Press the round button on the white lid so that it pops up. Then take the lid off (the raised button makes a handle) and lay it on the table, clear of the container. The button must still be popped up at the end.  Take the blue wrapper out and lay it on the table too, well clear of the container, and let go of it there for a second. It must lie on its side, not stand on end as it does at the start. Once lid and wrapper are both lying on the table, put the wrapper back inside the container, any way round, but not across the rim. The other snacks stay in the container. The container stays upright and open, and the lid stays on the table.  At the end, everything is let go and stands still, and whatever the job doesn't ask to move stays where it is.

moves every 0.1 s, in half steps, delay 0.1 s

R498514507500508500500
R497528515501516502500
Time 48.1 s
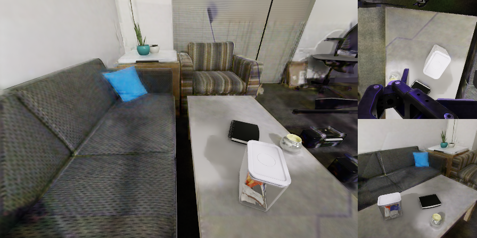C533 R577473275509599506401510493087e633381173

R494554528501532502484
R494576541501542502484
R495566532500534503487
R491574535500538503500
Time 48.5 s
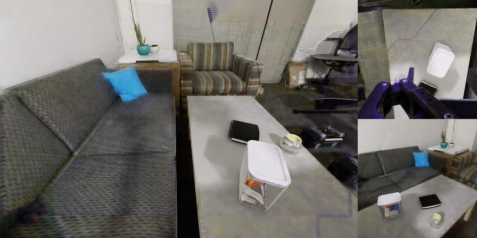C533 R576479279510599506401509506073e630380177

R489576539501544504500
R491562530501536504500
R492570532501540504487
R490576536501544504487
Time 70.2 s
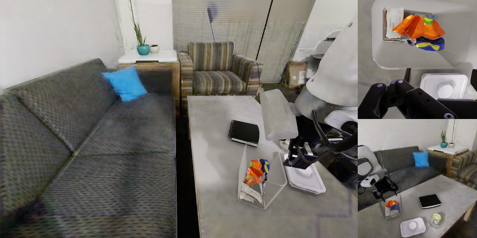C533 R577583327510596525528473592082e579424261

R478520527508498504500
R477518526507498502500
R477516526507498502500
R478516524507498502500
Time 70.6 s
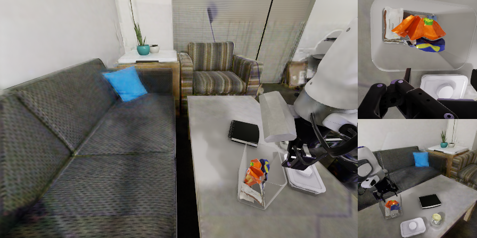C533 R576584327510596525528473592082e579426262

R482516522507498502500
R488514514
R495510506
R500504503
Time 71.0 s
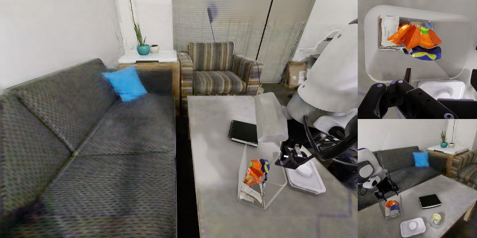C533 R574586330509596528528470591082e578429262

hold
R500494500
R500492497
R500494497
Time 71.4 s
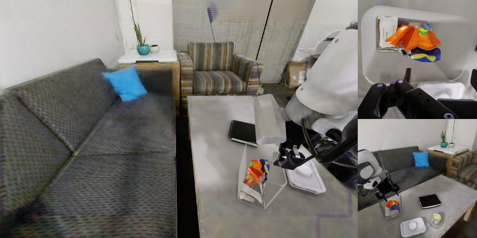C533 R574586331509595529527470591082e577430262

R499494496
R499494496
R499494496
R501494494
R501494494
R501494494
R502496493
R502498493
R504498495
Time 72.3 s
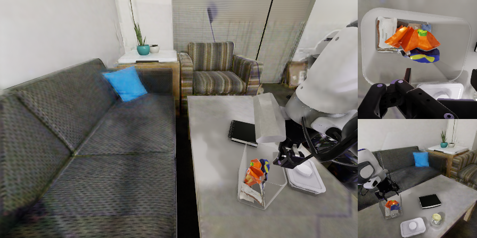C533 R574586331509595529527470591082e577430262

R502500496
hold
hold
hold
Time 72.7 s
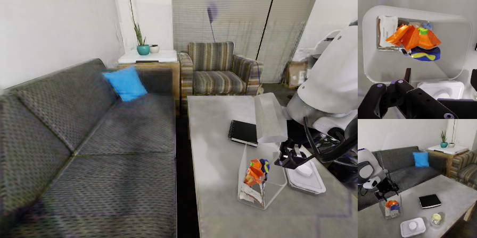C533 R574586330509595529527470591082e577430262

hold
R498516501
R498530504
R498554507
R497576510500502500500
R497594512
R495598516
R494586518
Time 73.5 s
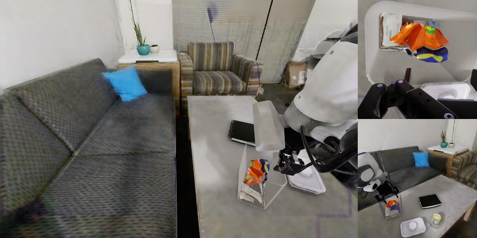C533 R575593329510596527527471592082e576435263

R493576521
R492564522
R490552520504502505500
R492548519504502505500
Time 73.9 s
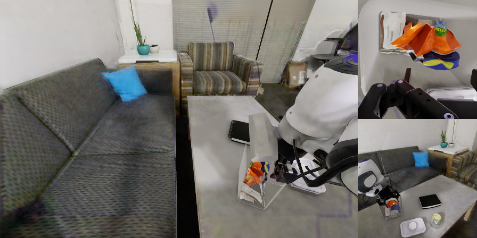C533 R575599329511596527527471592082e575441264

R500500500500500500500
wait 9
R496498505
R493496511502500503500
R491496515
R491496517504502505500
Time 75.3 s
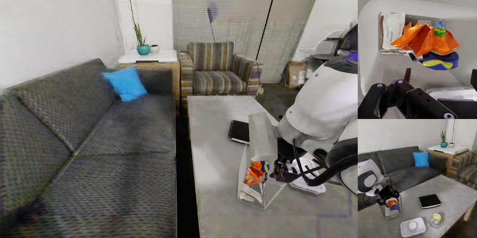C533 R575599329511596527527471592082e575441264

R492498516
R493500513
R494502512
R496504511
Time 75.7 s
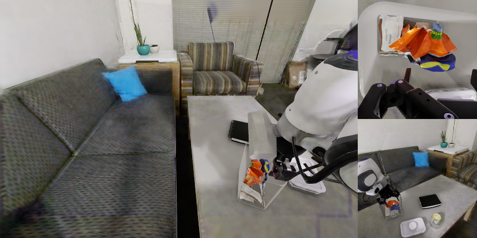C533 R574598330510596528527471592082e575440264

R496504511
R496504511
R496504511
R497504510
R496506505
R497506502
R497508500
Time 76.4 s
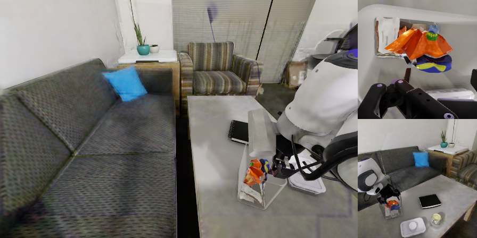C533 R574597331509595528528470591082e576440265

R497506500
R500506500
R501506502
R501504502
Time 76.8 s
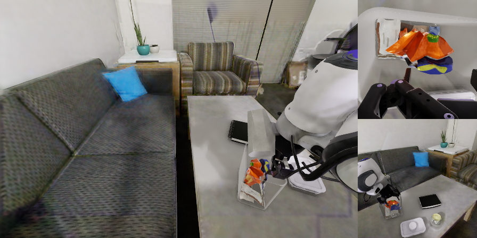C533 R573598331509596528528470591082e576441265

hold
hold
hold
hold
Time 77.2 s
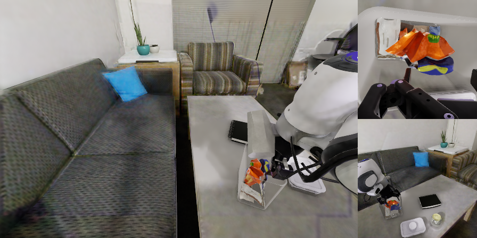C533 R573598331509595528529470591082e576442265

hold
R501506502
R501512502
R500520503
R500526503
R500528503
R500530503
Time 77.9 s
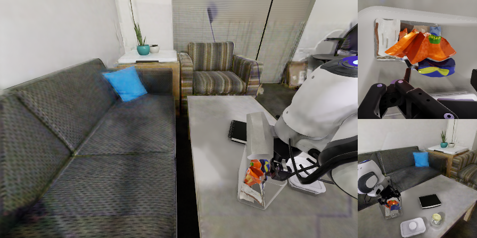C533 R573601331509595528528470591082e576444265

R498530501
R497528502
R497522502
R497520502
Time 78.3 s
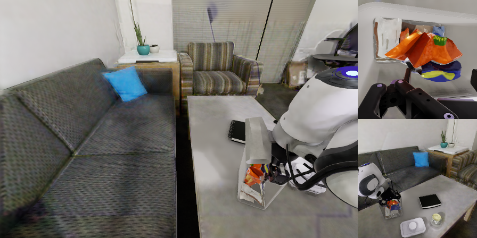C533 R574604332510595529528470591082e575447266

R497520500
R497518500
R499518498
R499520498
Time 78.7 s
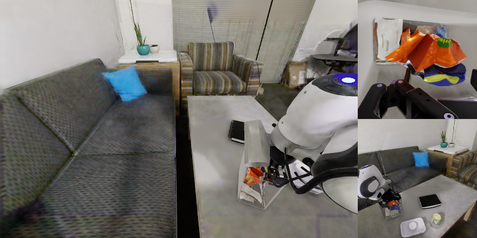C533 R574607332510595529528470591082e575450266

R499516498
R499512498
R497508500
R496504498
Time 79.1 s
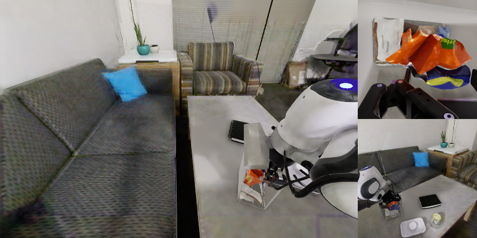C533 R574609331509595529528470591082e575451266

R498502497
hold
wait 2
R499498496494500502492
R498498491487500503492
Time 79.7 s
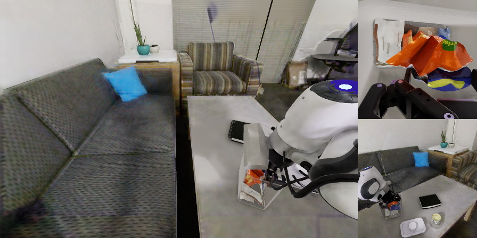C533 R573609331509595529529470591082e576452267

R497494487479498506494
R498490484472496507500
R498484481466494506493
R497480480466494506493
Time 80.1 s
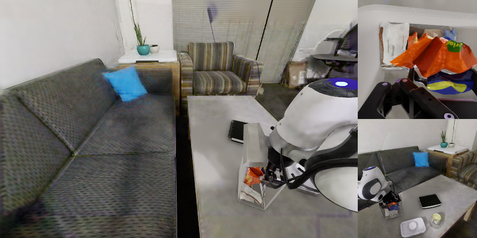C533 R572611330505598521532478592074e582450271

R497482480468494505493
R497490477472492504500
R498500481478492502500
R502508483484492499500
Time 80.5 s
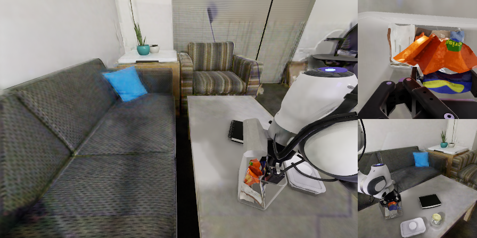C533 R571610329500600508533493594068e592447277

R503506485490492497500
R505504486492492496500
R504504489495490496500
R505504491495490496500
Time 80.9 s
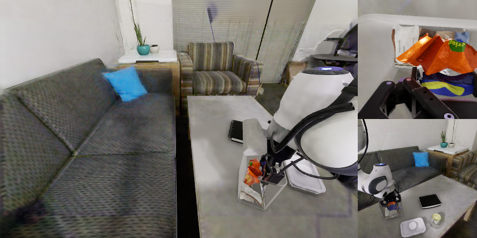C533 R571610328499600505533495594068e594447278

R508502494495492496460
R511502494496492495460
R509502495496494495460
R508502494498496497460
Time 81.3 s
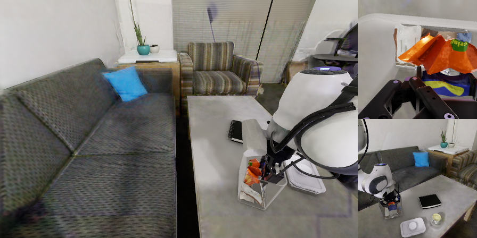C533 R570610327500600504531496595056e594447278

R508502494498496497460
R509502495498498497460
R509502495
R508502497
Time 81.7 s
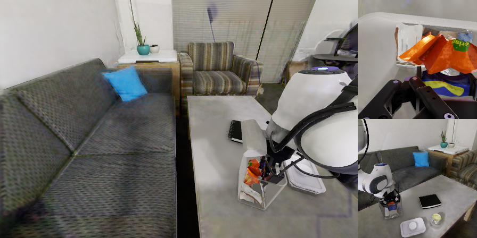C533 R571610327501600503530497595056e594447278

R508502497
R508502497
R508502497
R508502497
R508488497
R508476494
R508458494
R509442493
